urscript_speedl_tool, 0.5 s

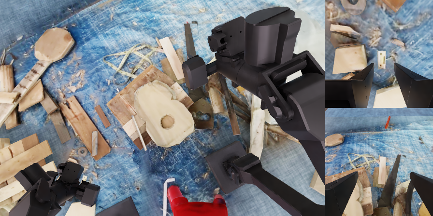R 109 393 218, -35 66 67, 89 2 45, 86. L -298 682 -153, 1 100 0, 96 -1 -28, 34. Camera 719, 0 98 19, 100 0 0

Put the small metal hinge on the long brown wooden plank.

speedl(in_tool([0.000, 0.000, 0.000, 0.00, 0.00, 0.00]), a=5) # right
rq_move(0) # right
speedl(in_tool([0.001, -0.004, 0.015, 0.00, 0.00, 0.00]), a=5) # left
rq_move(156) # left
